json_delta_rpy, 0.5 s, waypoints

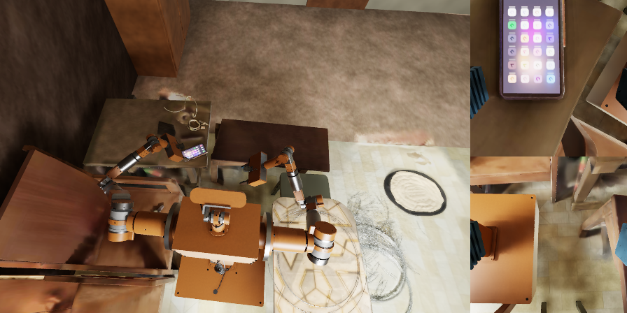R 360 -69 190, -1 59 -81, 100 2 0, 88. L 507 311 90, 24 -38 -90, -85 -52 0, 88. Camera -146 -50 1362, 46 3 -89, 11 -99 2

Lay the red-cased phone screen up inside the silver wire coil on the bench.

{"right": {"position": {"x": -0.1, "y": 0.0, "z": -0.1}}, "left": {"position": {"x": 36.2, "y": -12.1, "z": -20.2}, "rotation": {"roll": 0.0, "pitch": -0.1, "yaw": 1.5}}}
